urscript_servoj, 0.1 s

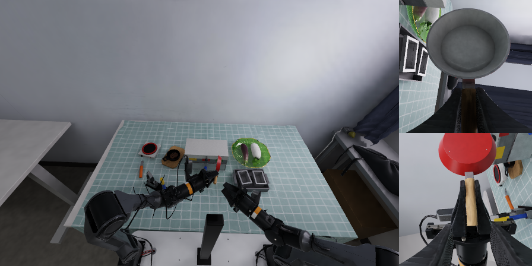R joints 53 55 -8 14 -40 88, 196 -83 223, 70 71 -8, -16 5 -99, 35. L joints -46 88 -32 15 -46 -104, 267 -39 213, 55 -83 -11, 13 -5 99, 13. Camera -110 38 865, 70 0 -71, 2 -100 2
servoj([0.9200, 0.9659, -0.1327, 0.2460, -0.7057, 1.5390]) # right
rq_move(165) # right
servoj([-0.8012, 1.5440, -0.5664, 0.2581, -0.8068, -1.8189]) # left
rq_move(223) # left

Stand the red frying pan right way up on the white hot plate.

servoj([0.9354, 0.9574, -0.1246, 0.2807, -0.6883, 1.5119]) # right
rq_move(164) # right
servoj([-0.7381, 1.4956, -0.5855, 0.2232, -0.7441, -1.6958]) # left
rq_move(255) # left
